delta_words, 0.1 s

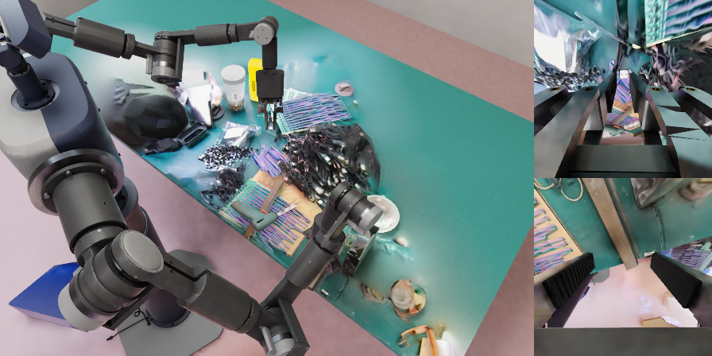R 134 1046 455, -5 100 -3, 52 0 -86, 75. L 4 1028 956, 1 95 -31, 100 0 3, 19. Camera 1125, -1 82 58, 100 1 0

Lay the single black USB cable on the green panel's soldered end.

L down 1 near 2 tipaway 0 close 4
